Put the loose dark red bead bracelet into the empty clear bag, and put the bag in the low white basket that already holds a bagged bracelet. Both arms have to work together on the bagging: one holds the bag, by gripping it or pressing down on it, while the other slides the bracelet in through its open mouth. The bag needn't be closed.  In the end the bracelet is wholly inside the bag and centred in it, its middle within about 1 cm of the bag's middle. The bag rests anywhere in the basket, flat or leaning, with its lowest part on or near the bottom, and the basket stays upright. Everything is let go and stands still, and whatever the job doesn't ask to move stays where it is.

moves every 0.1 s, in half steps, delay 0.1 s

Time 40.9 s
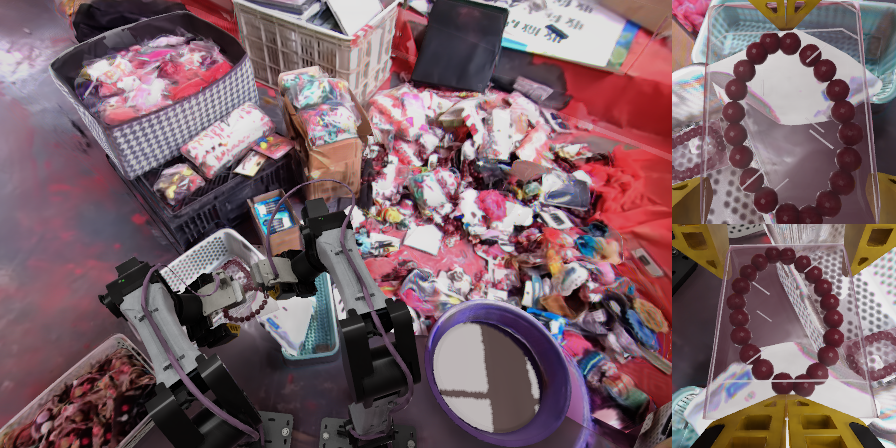C555 R470692338432570481461487591000 L451693330555577532540510409079

R563488529500504498500 L396488529481468508500
R575478534500506500500 L368506549473460514500
R577476532498508500500 L354528556467452517500
R576472524496508502500 L362570556467454519500
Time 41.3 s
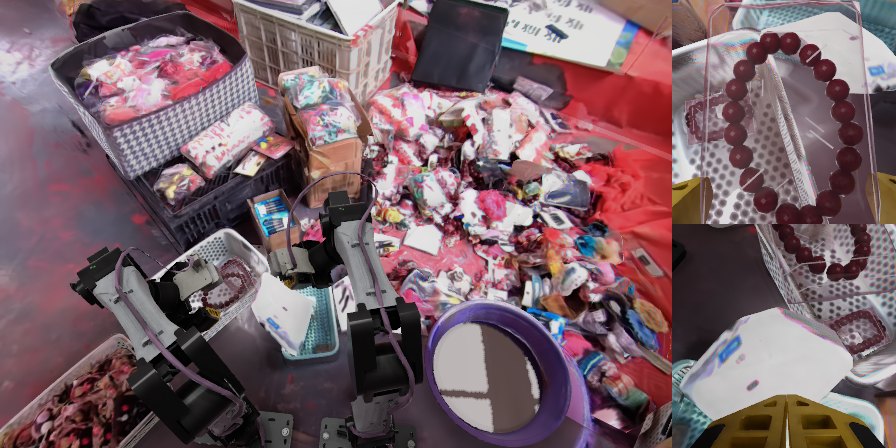C555 R481688345430570488467484593000 L436691338550580534555502416079

R574468518496510502500 L370600553472454522500
R563470511496508504500 L401624536480466522500
R553472506494508504500 L422632525488474521500
R534482501492504505500 L445628511492484519500
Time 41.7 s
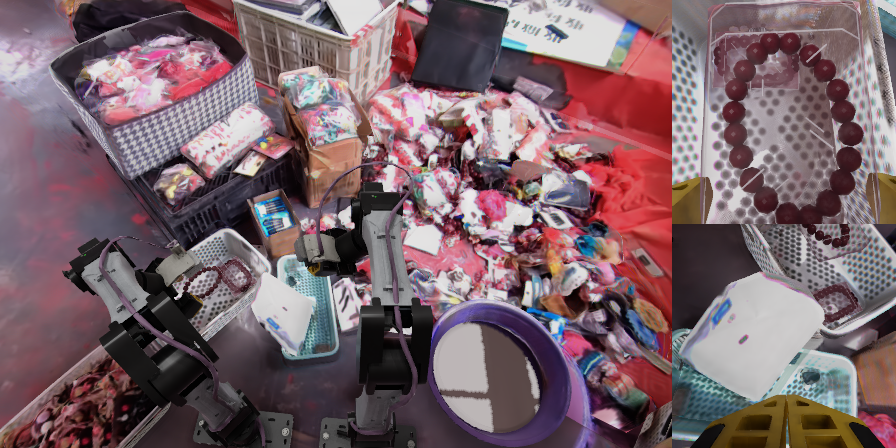C555 R492682349428570496475480595000 L424707344542585532568493427079

R524488500492502503500 L453616508496490518500
R512496497492500503500 L456594508500494520500
R508500497492498501500 L462580505502496520500
R504502498492498501500 L464560503502496518500
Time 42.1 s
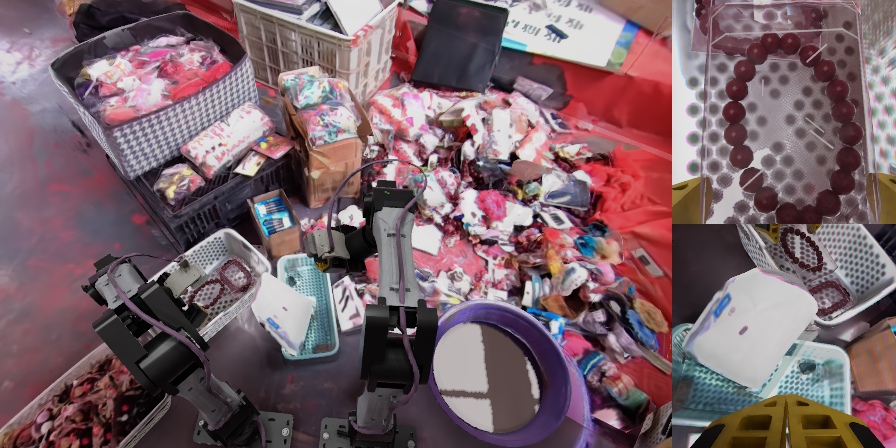C555 R495681349428569496476480595000 L423721344540586532570493429079

R504502500492498501500 L468548501499496516500
R504502500492500501500 L468534501497496514500
R504504500494500501500 L472526498497498514500
R504504500 L475522494495498512500
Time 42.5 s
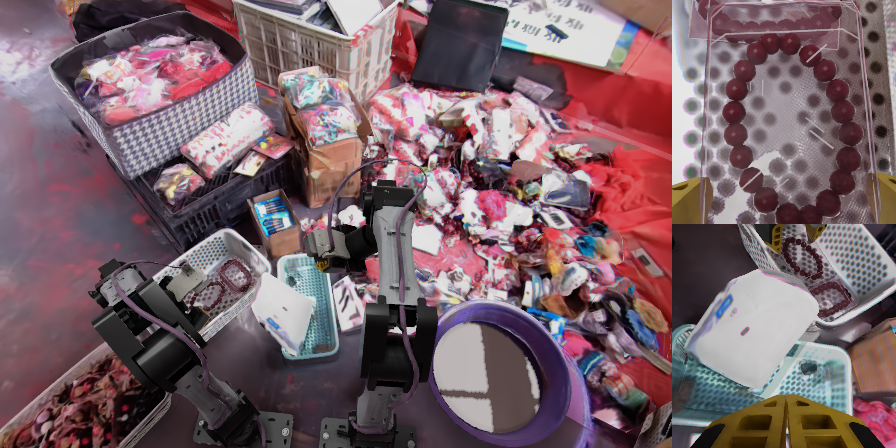C555 R495681349428569495476482595000 L422724346538586534571496430079

L477522492495498510500
L479522492495498510500
L479522492493498511500
L481518492495498508500
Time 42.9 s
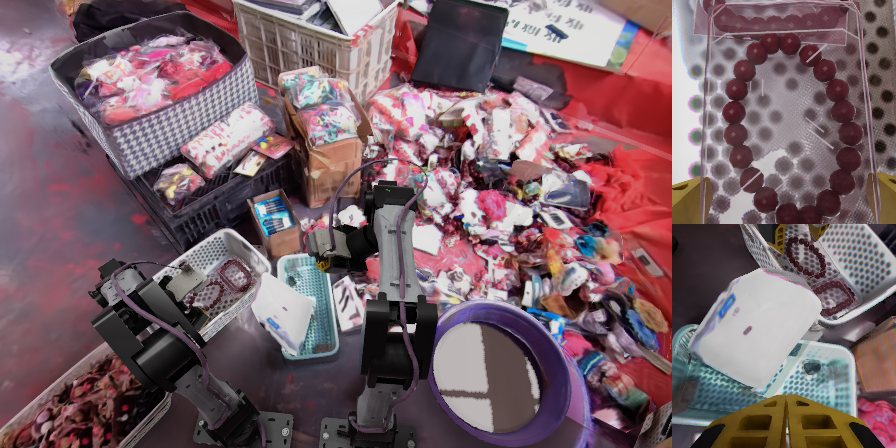C555 R495681349428569494476483596000 L421726345536587533571497430079

L485512493497498506500
L492506495
hold
hold
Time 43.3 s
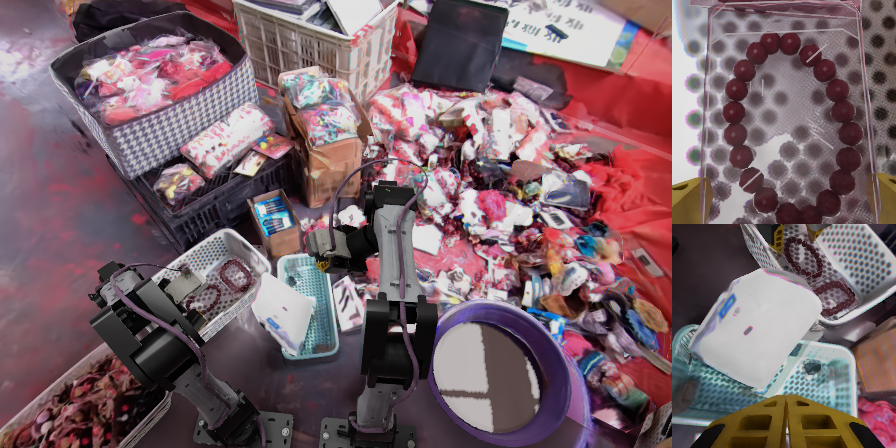C555 R495681349428569494476483596000 L419727344533589532572498430079

hold
hold
L502498502500500498514
L502498502500500498513
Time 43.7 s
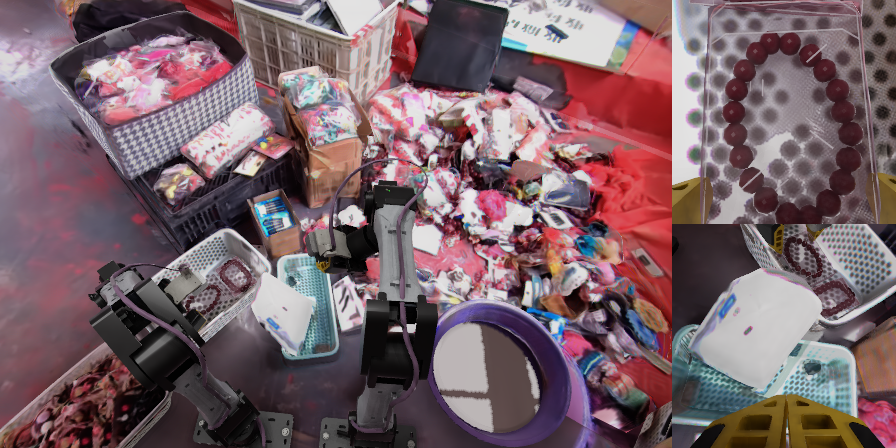C555 R495681349428569494476483596000 L419727345533589532572499430082

L502496502500500498509
L502496500
L502484502
L500474502
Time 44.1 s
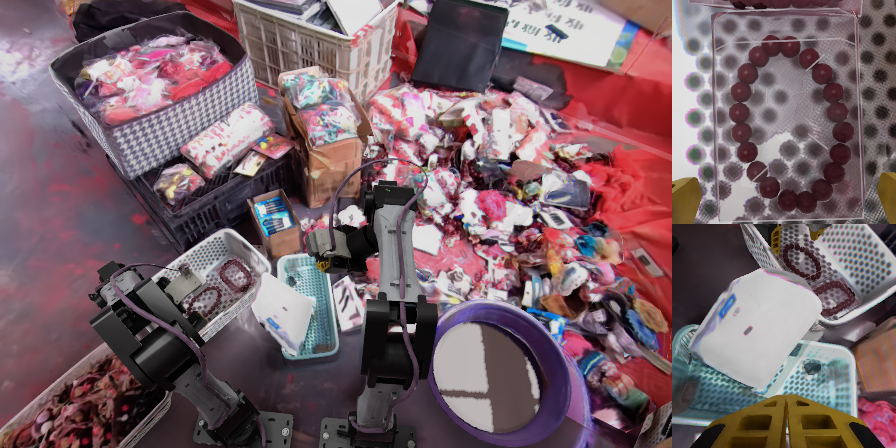C555 R495681349428569494476483596000 L419727344533589532572498431091

L497436506
L493402509
L495364506
L500340500
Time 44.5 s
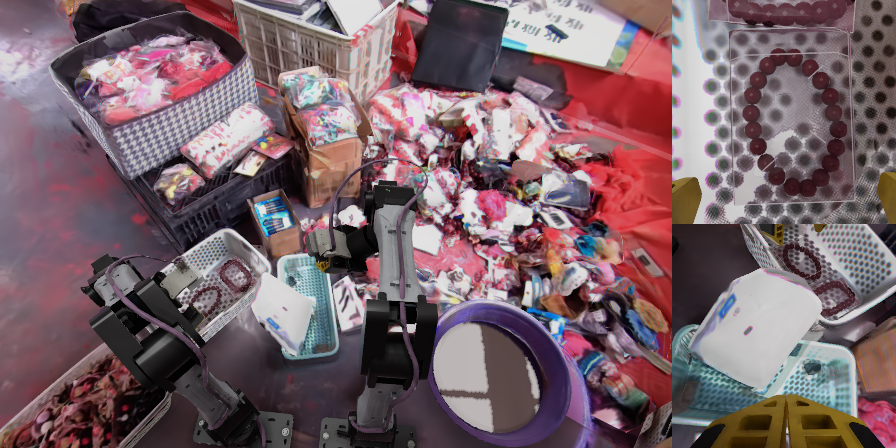C555 R495681349428569494476483596000 L417717346533589532572498431091

L511344491
L521360482
L526400476495500492500
L526428478495500492500
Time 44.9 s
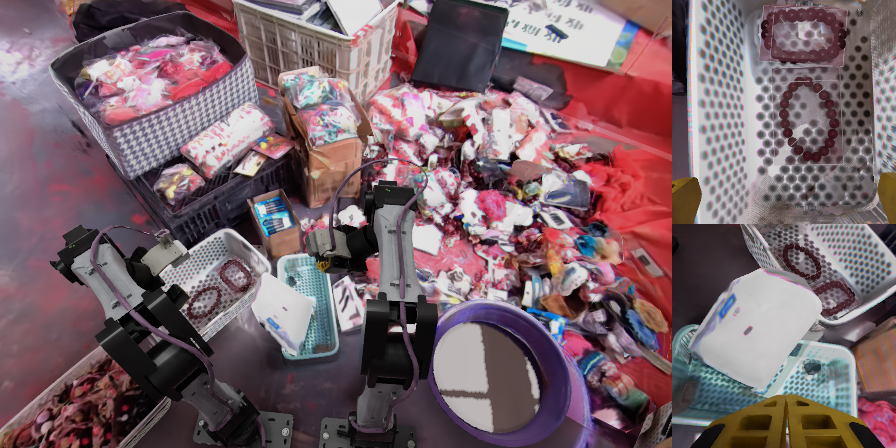C555 R495681349428569494476483596000 L416695347531589534572501430091

L521456482496500494500
L513470489
L507478493
L506482496
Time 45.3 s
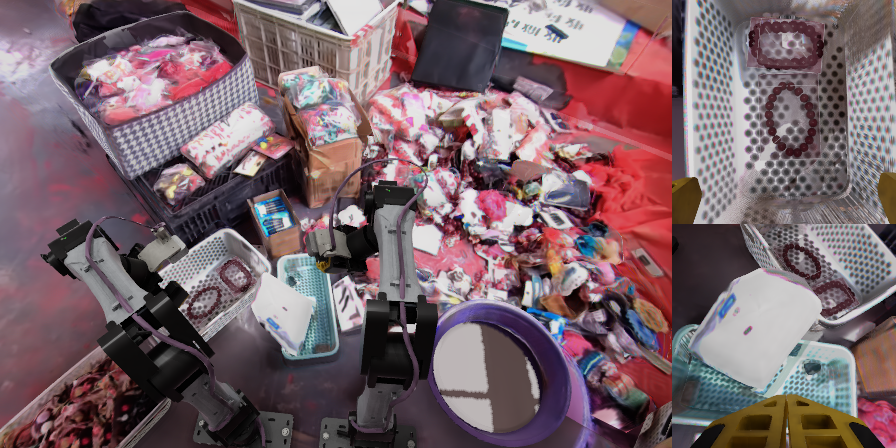C555 R495681349428569494476483596000 L418692345535589530572496431091

L502482500
L502482500504500504500
L500482500504500504500
L500484500
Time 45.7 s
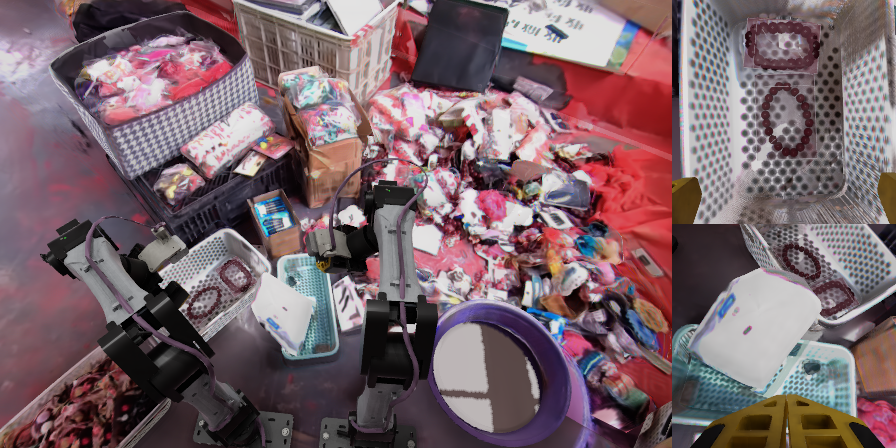C555 R495681349428569494476483596000 L418691345534589531572496431091

L500490502
hold
hold
hold
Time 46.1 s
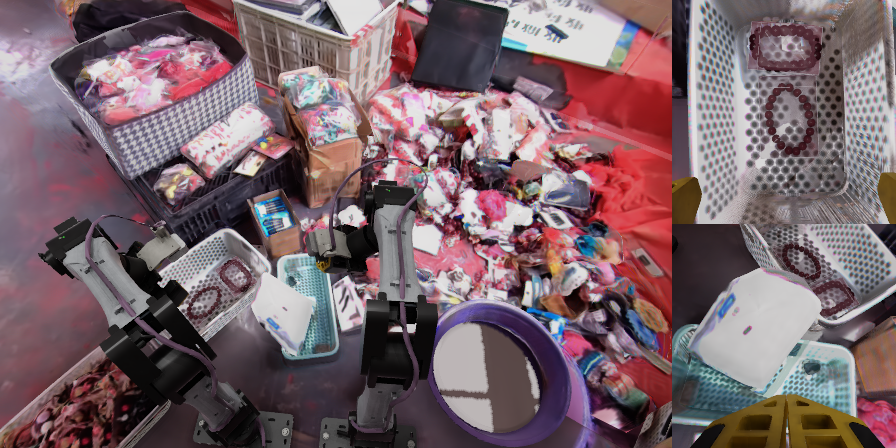C555 R495681349428569494476483596000 L418689345533589532572498431091

R500500498500500500540
R500500498500500500540
R500500498500500500530
R500500498500500500509
R500500498500500500505
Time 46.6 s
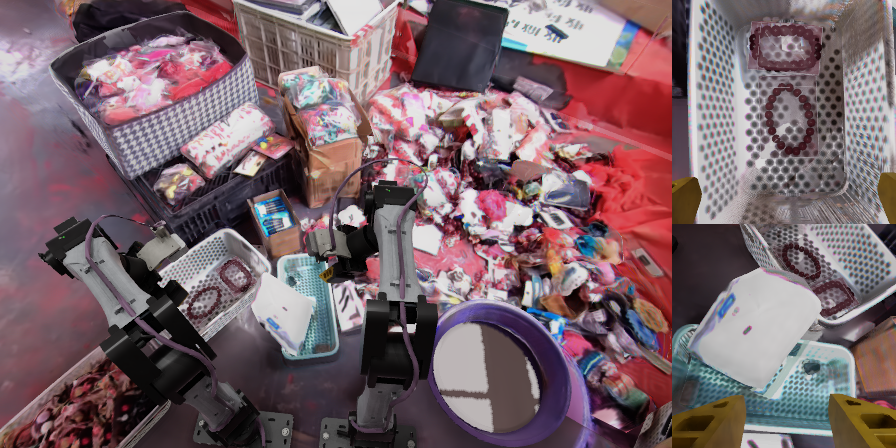C555 R495681349428569494476483596046 L418689345533589532572498431091

hold
hold
hold
R500500498498500500540
R500500498498500500540
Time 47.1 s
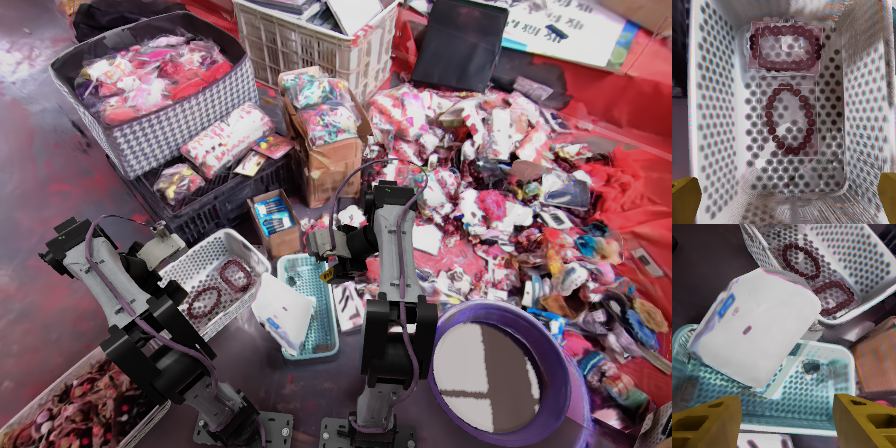C555 R495681349428569494476483596066 L418689345533589532572498431091

R500500498500500500528
R500500498500500500509
hold
hold
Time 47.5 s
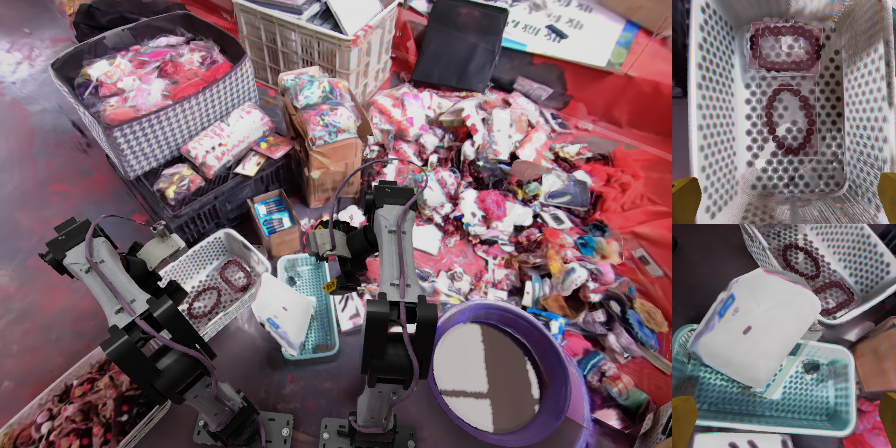C555 R495681349428569494476483596093 L418689345533589532572498431091

hold
hold
hold
hold
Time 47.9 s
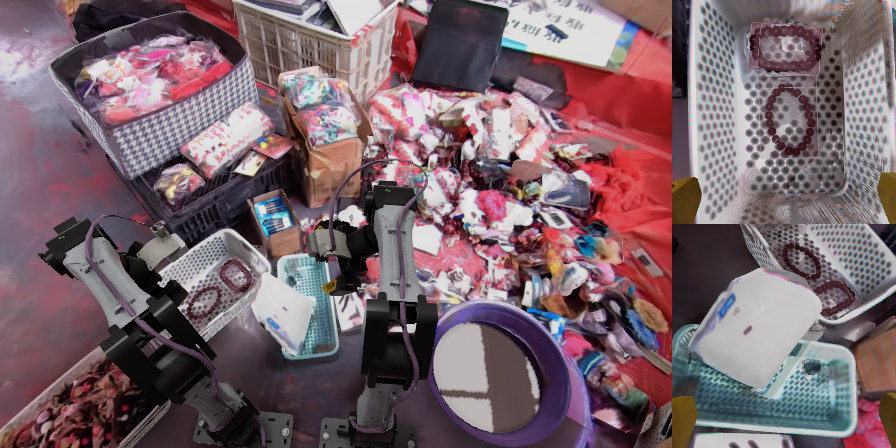C555 R495681349428569494476483596093 L418689345533589532572498431091

hold
hold
hold
hold
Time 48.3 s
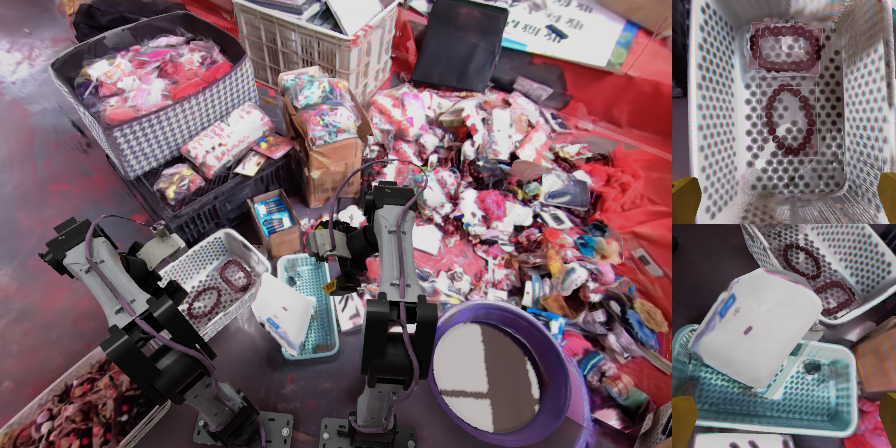C555 R495681349428569494476483596093 L418689345533589532572498431091

hold
hold
hold
hold
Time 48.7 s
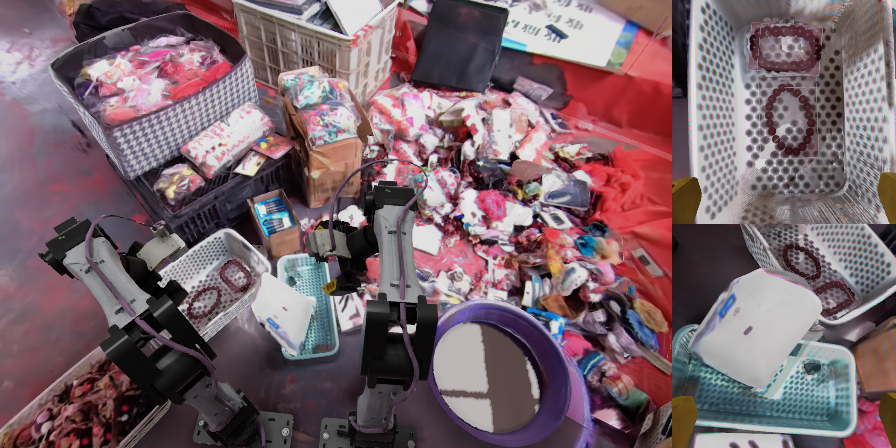C555 R495681349428569494476483596093 L418689345533589532572498431091

done
